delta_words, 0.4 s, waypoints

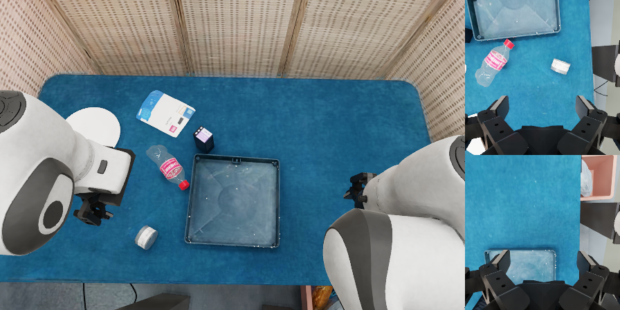R 238 574 92, 0 100 1, -8 1 -100, 85. L -248 585 148, 1 100 -1, -16 -1 -99, 85. Camera 875, 0 93 37, 100 0 0

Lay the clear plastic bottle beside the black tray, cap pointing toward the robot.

L right 38 down 127 away 98 cw 29
